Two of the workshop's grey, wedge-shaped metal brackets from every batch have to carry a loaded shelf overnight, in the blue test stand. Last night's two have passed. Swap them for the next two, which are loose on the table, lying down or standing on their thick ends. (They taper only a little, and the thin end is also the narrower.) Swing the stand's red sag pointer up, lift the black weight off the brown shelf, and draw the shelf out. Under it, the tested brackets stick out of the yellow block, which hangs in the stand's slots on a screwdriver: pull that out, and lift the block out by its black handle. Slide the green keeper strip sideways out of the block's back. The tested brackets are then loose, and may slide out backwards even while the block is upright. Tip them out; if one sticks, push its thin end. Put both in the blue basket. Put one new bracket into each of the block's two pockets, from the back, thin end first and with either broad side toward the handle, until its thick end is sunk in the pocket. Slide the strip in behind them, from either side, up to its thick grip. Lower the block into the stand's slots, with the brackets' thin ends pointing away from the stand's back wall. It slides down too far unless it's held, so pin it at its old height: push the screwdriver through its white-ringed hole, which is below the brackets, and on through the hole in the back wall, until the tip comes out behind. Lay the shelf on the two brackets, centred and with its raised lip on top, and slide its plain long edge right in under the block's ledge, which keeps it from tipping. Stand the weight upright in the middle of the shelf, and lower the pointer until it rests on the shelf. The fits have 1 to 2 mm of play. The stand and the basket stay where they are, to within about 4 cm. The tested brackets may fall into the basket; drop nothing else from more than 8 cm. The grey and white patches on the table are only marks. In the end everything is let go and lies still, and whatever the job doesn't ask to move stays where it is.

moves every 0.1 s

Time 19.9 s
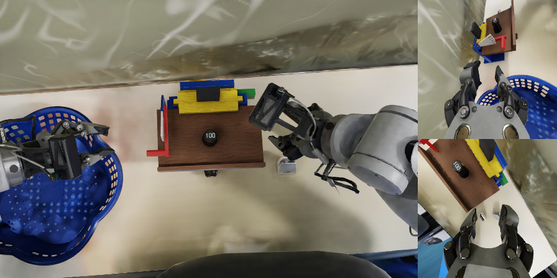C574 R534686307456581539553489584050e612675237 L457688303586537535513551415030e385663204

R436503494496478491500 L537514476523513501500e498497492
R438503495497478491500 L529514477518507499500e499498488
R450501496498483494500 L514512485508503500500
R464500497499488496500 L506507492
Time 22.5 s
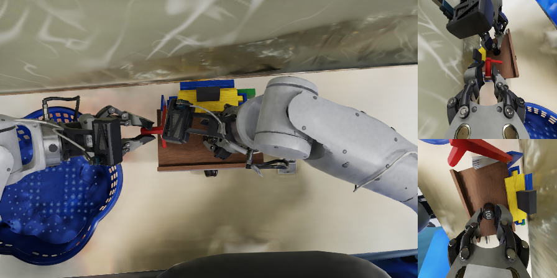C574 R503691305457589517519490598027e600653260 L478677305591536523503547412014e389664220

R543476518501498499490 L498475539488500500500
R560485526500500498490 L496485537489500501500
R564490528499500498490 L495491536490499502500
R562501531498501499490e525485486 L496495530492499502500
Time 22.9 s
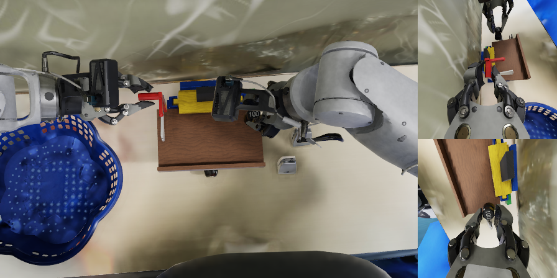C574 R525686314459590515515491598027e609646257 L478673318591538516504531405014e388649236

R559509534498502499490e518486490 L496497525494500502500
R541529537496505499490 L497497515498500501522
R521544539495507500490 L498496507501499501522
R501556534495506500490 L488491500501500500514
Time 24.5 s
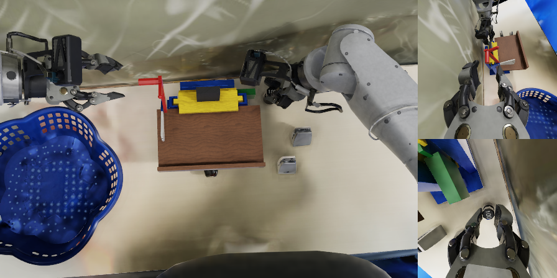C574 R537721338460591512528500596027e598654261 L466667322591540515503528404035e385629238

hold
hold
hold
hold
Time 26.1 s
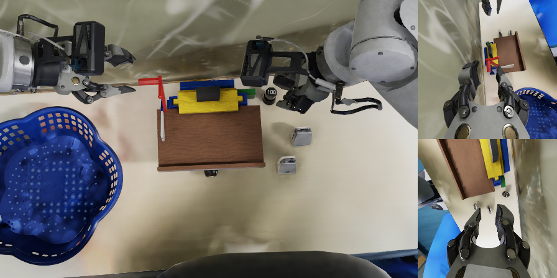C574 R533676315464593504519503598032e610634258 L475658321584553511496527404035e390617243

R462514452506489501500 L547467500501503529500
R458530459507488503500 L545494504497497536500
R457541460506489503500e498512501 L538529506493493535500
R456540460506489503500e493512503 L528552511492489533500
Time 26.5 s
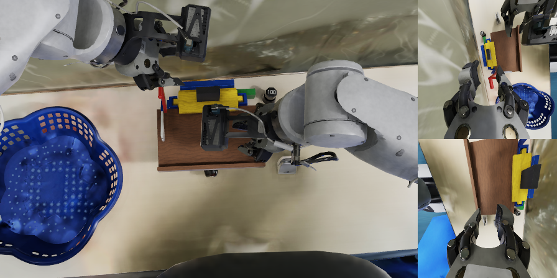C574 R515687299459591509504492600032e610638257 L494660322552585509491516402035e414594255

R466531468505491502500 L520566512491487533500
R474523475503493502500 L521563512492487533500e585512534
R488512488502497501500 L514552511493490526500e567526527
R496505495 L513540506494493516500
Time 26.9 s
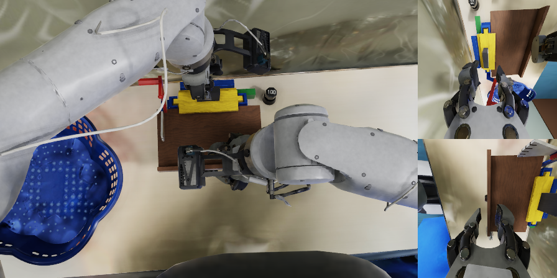C574 R507694291457590509496488599032e608642259 L502681325517599503500503400035e442596266

L503519508499495509500
L496507505501498504500
L492500506
L492500506
L492500505
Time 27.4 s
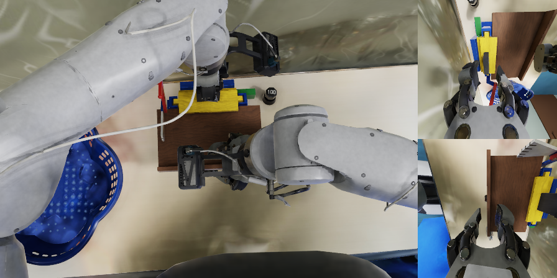C574 R507695291457590510496488599032e608642259 L505685326510599502503502400035e449599268

L492500505
L495498504
L497497503
L498497503
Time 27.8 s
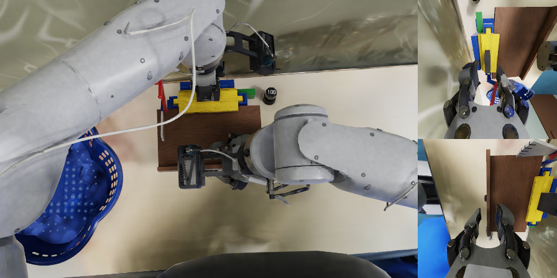C574 R507695291457590510497488599032e608642259 L503686326509600503504502400035e449599268

L499498502
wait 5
R497508501 L500508500
R493516502 L500516500
R490521500 L500524498
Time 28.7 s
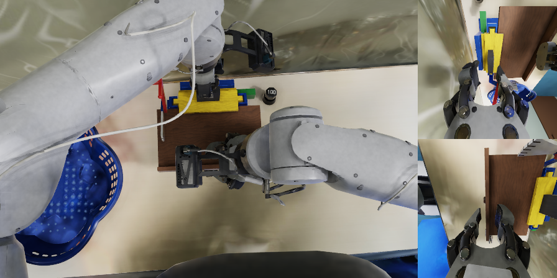C574 R505698292457590510497487599032e607643259 L503688328509599505504504400035e449600268

R490521500 L500530495
R494513499500500499468 L501529495e498520507
R498504499500500499468 L501527495e497520507
R499500499500500500480 L502517495497500499464
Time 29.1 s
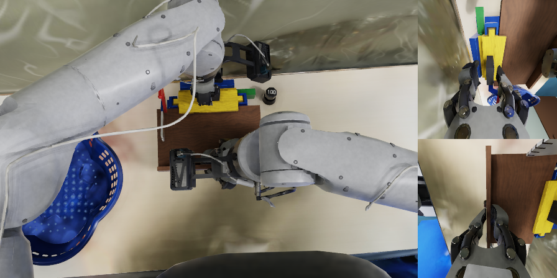C574 R503703292457590510497487599008e604645260 L502696328509600504504504400029e449605270

R500499500500500500492 L501508496498499499464
R500499500500500500492 L501504497499499499478
R500500499500500500492 L500504499499500500485
R500495500495500500492 L500504499499500500485
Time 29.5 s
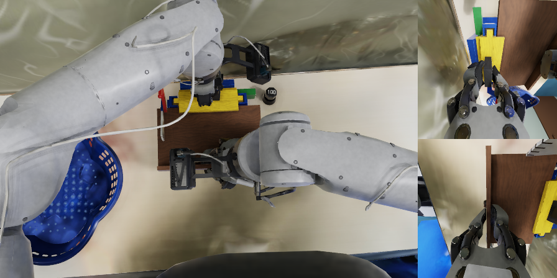C574 R503702292457590509497489599008e604645260 L503697327509600503504502400015e448606271

R500490500490499500492 L500504499499500500485
R500492493493500500492 L500504499
R500495487497501500491 L500504499
R500496472 L500504499
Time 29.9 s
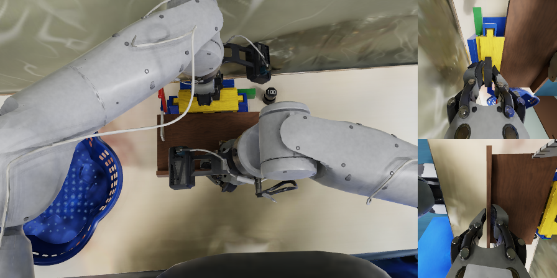C574 R503700287458591501497498600008e604644260 L503697327509600503504502400015e448606271

R502496466 L500504498
R520491467501510498492 L501504498
R538485473502520495492 L501504498
R553479491504528493492 L500504498
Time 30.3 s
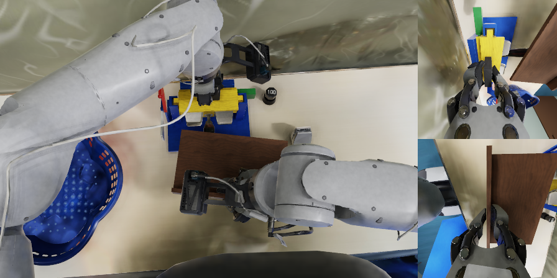C574 R510697276462592508512497599008e611643256 L503697327509600503504502400015e448606271

R560477507504533492492 L500504498
R564480516504535493492 L500504498
R565483517505535493492 L501504498
R568493520504533495492 L501504498
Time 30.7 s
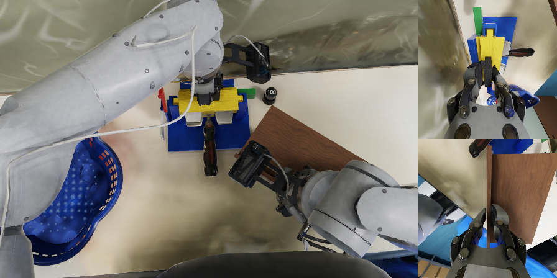C574 R538690280484595528561488578008e625637243 L503697327509600503504502400015e448606271

R567502522503531498492e530489458 L500504498e496506502
R567516523502529502492e529496452 L500504498e496507502
R564524523503525504492 L500504498
R563534523502523506492 L500504498
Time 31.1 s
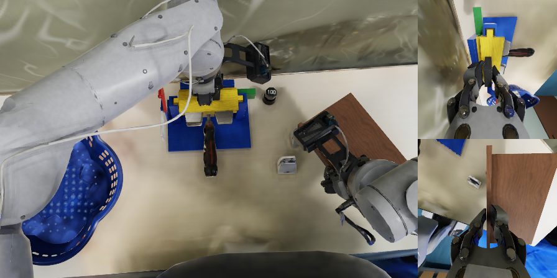C574 R563697290491593536586488550008e635636227 L503697327509600503504502400015e448607271

R560539522501520507492 L500504498
R561542521500519507492 L500504498
R561542521500519507492 L500504498
R548542515500515505492 L500504498
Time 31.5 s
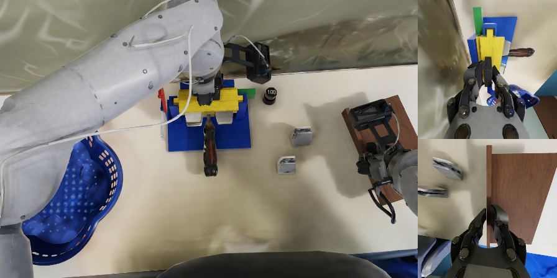C574 R584712299491591540596498527008e638638215 L503697327509600503504502400015e448607271

R535541510500511503492 L500504498
R516531503499505502492 L500504498
R507521500 L500504498
R500509500 L500504498
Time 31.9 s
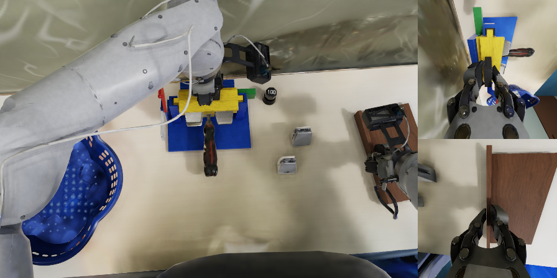C574 R591723301492591540598500520008e638639214 L503697327509600503504502400015e448607271

R500503500 L500504498
L500504498
L500504498
L500504498
L500504498
L500504498
L500504498
L500504498
L500504498
L500504498
L500504498
L500504498
R500500501501500500523 L500502499
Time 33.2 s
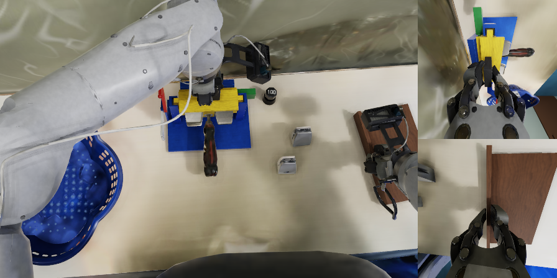C574 R591724301492591540598500520008e638640215 L503697327509600503504502400015e448607271

R500500501501500500523 L500500500
R500490499500500500519
R500479498
R488464500500501502521
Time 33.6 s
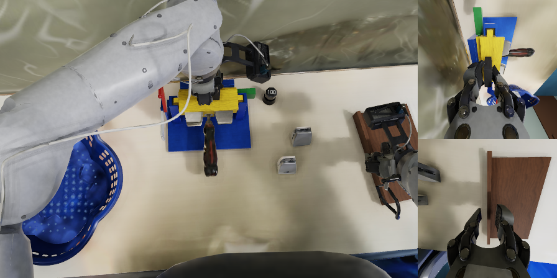C574 R590718300492591540598500520034e638639214 L503697327509600502504502400015e448607271

R475456499499501503520
R455461498499500505513
R442471497499500506500
R436477494498498507500
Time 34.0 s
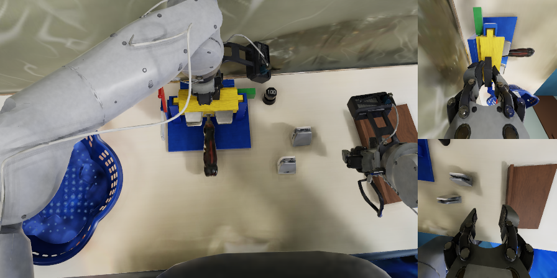C574 R573705299486592537598508517050e636638220 L503697327509600502504502400015e448608271

R435477494498498507500
R435478494498499507500e483512536
R434479493498499508500e480515538
R432488494499499512500
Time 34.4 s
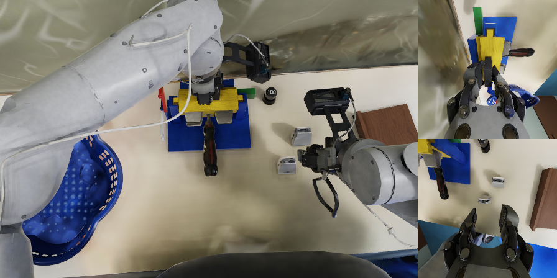C574 R548697297477591535597519515050e630643233 L503697327509600502504502400015e448608271

R432495495500499515500
R435512497502501520500 Le496504501
R438524499503502525500 Le496505501
R446538497502503527500
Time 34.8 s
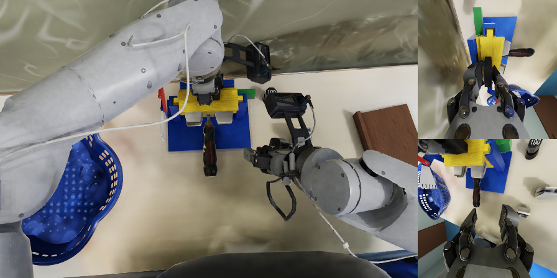C574 R523700299451576542587547516050e623658237 L503697327509600502504502400015e447609271

R452542498503504527500
R465537497501503521500
R475529496500502515500
R487514499500501507500
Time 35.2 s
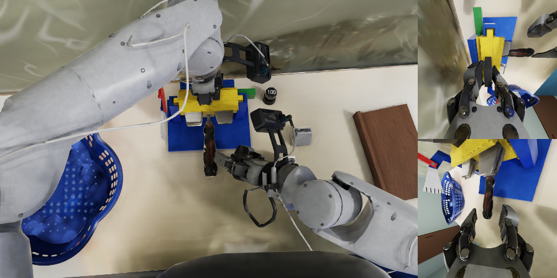C574 R510712299434559547572568516050e619671230 L503697327509600502504502400015e447609271

R496508497
Re498505497
Re498504497
hold
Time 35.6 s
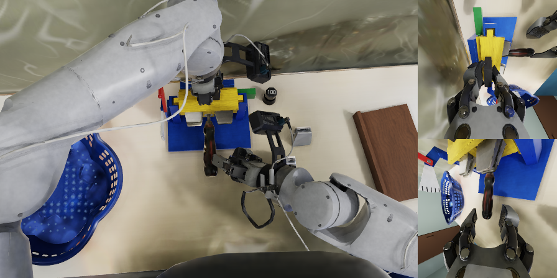C574 R509713298434559546571568516050e618673230 L503697327509600502504502400015e447609271

hold
hold
hold
R494505505
R487510509
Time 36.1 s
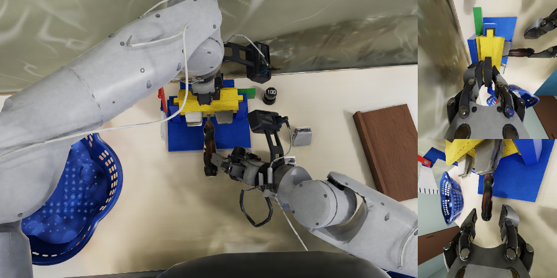C574 R508714300434559546572568515050e617674230 L503697327509600502504502400015e447609271

R482513509499500500500
R481512509
R489507506499500500460
R495501502500500501460
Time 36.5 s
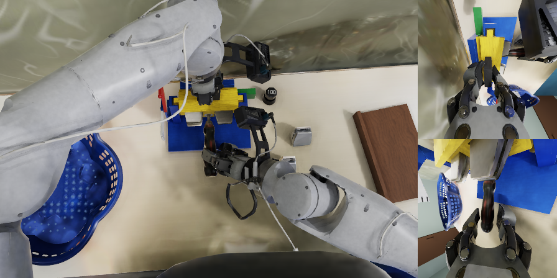C574 R503718303434560546572568515034e612677234 L503697327509600502504502400015e447609271

R499499500500500501461
R500500500500500500470
R500497499497500500470
R500494499494500500470 L500499500
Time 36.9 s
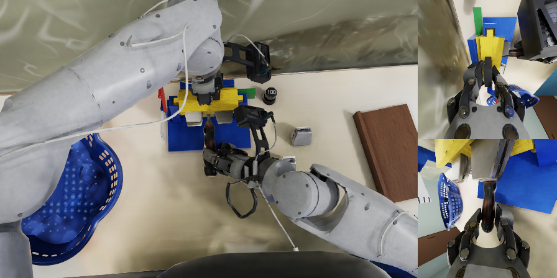C574 R503718303434560545571569514030e612677234 L503697327509600502504502400015e447609271

R500495493495500500490
R500498488
R500500477
R499502468
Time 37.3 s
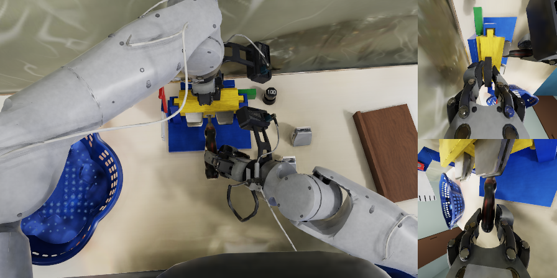C574 R504715300435561545572569511030e613677233 L503696327510600502504501400015e447609271

R499503460497498500490
R497505451496497500490 L498501501
R500502459 L498500502
R501500461 L499499502
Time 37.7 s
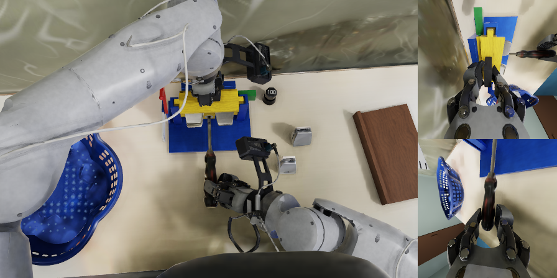C574 R503716286434562543572569510029e616677227 L503697327509600502504501400015e447609271

R501501466502492493490 L499499502
R501501472505484486490e503489513 L499499501e496504501
R501498488508478481490 L499499501e496504501
R500497497509475478490
